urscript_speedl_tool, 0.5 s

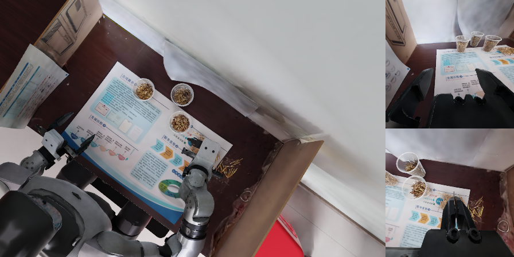R 30 1091 29, 23 79 57, 91 2 -41, 1. L -324 1111 93, 68 30 66, 69 1 -72, 81. Camera 1187, -1 100 8, 100 1 0

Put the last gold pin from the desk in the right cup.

speedl(in_tool([0.037, -0.107, 0.017, 0.34, 0.16, -0.43]), a=5) # right
rq_move(252) # right
speedl(in_tool([0.000, 0.000, 0.000, 0.00, 0.00, 0.00]), a=5) # left
rq_move(0) # left
